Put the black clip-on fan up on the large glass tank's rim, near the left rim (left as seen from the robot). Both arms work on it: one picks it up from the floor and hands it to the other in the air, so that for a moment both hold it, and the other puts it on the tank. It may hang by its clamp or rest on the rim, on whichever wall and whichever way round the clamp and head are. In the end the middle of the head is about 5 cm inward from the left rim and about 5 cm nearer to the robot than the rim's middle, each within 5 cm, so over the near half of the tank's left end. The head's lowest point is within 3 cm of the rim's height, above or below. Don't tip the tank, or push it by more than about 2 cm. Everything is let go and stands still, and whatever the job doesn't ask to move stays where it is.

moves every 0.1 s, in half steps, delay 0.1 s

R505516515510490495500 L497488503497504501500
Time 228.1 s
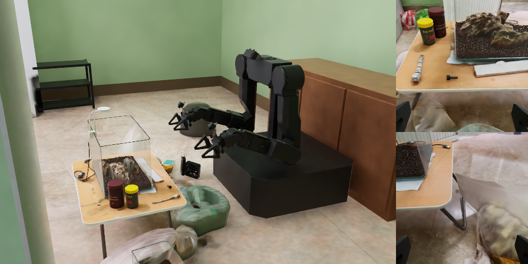C520 R462676744413538468466501594099e568683798 L501669637411533468466501594099e614684666

R509532529520480490500 L493480508497508503500
R508542550527478489493 L491472507494512506500
R508546550527478489493 L489464507492512506500
R506546549527478489493 L487460506492512506500
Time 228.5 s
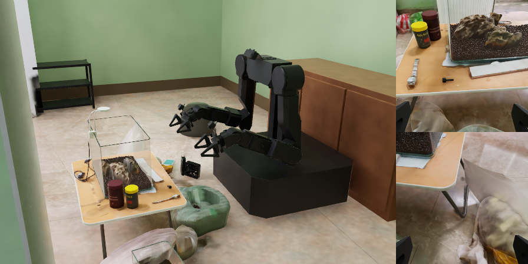C520 R465682748423550460449490585092e565680809 L500667638409531472472504596099e614683664

R507548551526480488500 L485456512493514508500
R505546551526480488494 L488460509491512507500
R508550548526478486500 L488462509491512507500
R507548547527478489494 L488462510494514506500
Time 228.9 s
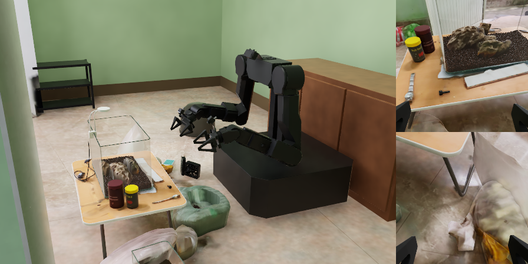C520 R467690756435563457434480572084e561673823 L498661641406527479480507598099e612682659

R510548544528478487500 L488462509494512506500
R512548543526478486494 L489460507491512507500
R508546543526478488500 L490462511492514506500
R506544543526478488494 L488462509492512506500
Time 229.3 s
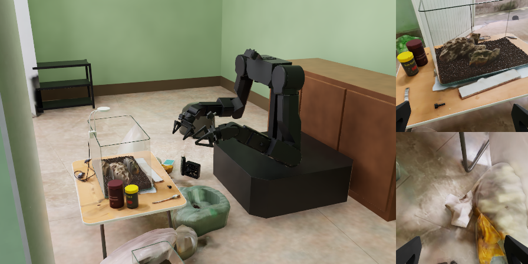C520 R471700764449576460420474554076e555665833 L496655642404523487489511599099e610681654

R504542542526478488500 L488460510493512508500
R500536540525478490495 L489462513493512508500
R500538542526478488500 L490464509492512506500
R500540542526478488494 L490462511492514506500
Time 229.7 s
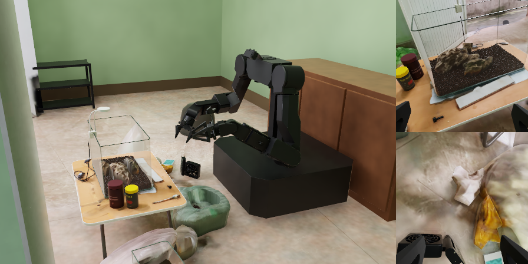C520 R475708771463587467409474533069e549658839 L494649644402519494497515599099e608679649

R498538542523478489500 L488460509491512507500
R499538544525478490494 L488464509492512506500
R498540546529478491500 L490466511494512506500
R499540544527478490494 L492476504494506504500
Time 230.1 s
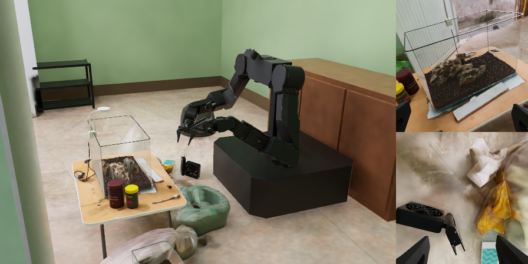C520 R477716779476594477403478511060e541653841 L492642646401514501504520598099e606677644

R500538542525478490500 L497492501
R493522531517488495500
R492518529514492497500
R496520528517486495500
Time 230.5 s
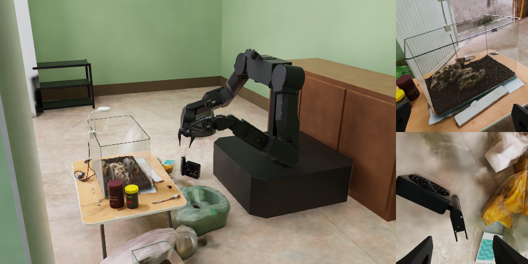C520 R479723784485598487401484496056e536650841 L492641646401514502504521598099e605676643

R496522530517486495500
R490510522511494498500
R491508518509496499492
R492508516509494499492
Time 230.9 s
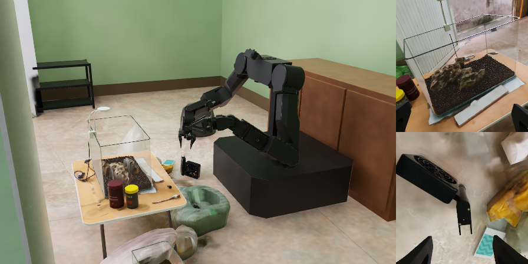C520 R480726787489599493402489487052e533649840 L492641646401514502505521598099e605676643

R491510518509494499500
R489508517509494499500
R491508518509494499500
R492508516509494499500
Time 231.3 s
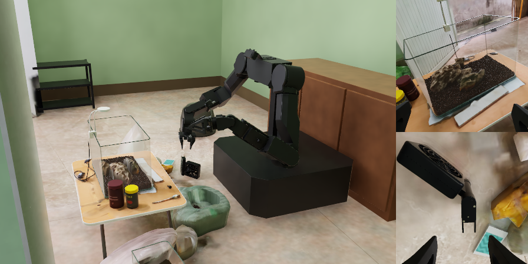C520 R481728789492600498402492481048e531649839 L491641646401514502505521598099e605676642

R492508516509496499500
R488502510
R487498506
R490498503
